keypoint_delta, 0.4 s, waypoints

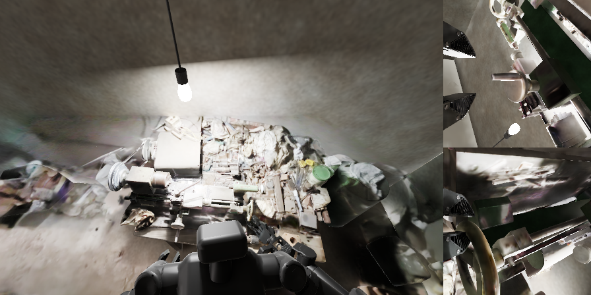R 148 1072 342, -64 21 74, 29 -82 49, 21. L -242 1003 151, 49 -45 75, -74 -66 9, 51. Camera 1161, -1 78 62, 100 1 0

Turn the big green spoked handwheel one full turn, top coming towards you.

R502500502491524486508477513 L500500500504503499497497500
